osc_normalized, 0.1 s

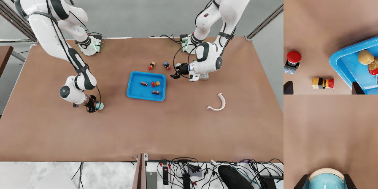R 598 -377 23, 0 12 -99, -100 -1 0, 55. L 339 279 137, -32 -47 -82, 82 -57 1, 88. Camera 816 24 948, -33 -1 -94, 0 100 -1

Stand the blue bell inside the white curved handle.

[0.000, 0.000, 0.000, 0.000, 0.000, 0.000, 0.66, 0.005, -0.181, 0.016, 0.001, -0.002, 0.129, -1.00]
